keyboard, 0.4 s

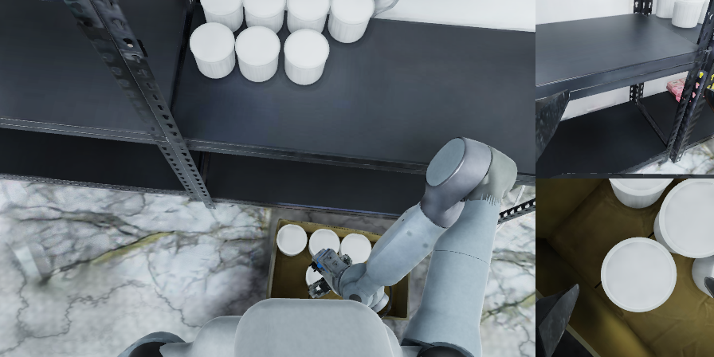R 156 1291 109, -16 97 17, 74 1 67, 101. L -531 787 207, 48 26 84, 87 -3 -49, 101. Camera 887, 0 96 29, 100 0 0

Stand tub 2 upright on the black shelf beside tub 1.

R> f16 s1
